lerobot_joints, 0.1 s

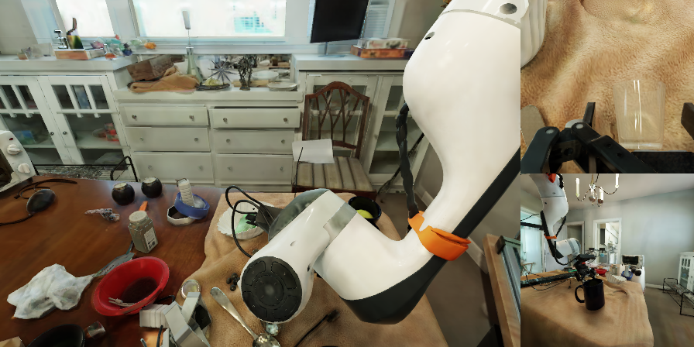R joints 25 35 6 -114 -56 115 -33, 527 139 33, 19 -71 -68, -97 -26 0, 81. Camera 382 530 511, 46 -73 -51, -85 -53 -1
{"j1.pos": 25.2, "j2.pos": 34.8, "j3.pos": 6.5, "j4.pos": -113.7, "j5.pos": -56.2, "j6.pos": 115.3, "j7.pos": -33.4, "grip.pos": 92}

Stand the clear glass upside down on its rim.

{"j1.pos": 25.2, "j2.pos": 34.8, "j3.pos": 6.5, "j4.pos": -113.7, "j5.pos": -56.2, "j6.pos": 115.2, "j7.pos": -33.3, "grip.pos": 94}
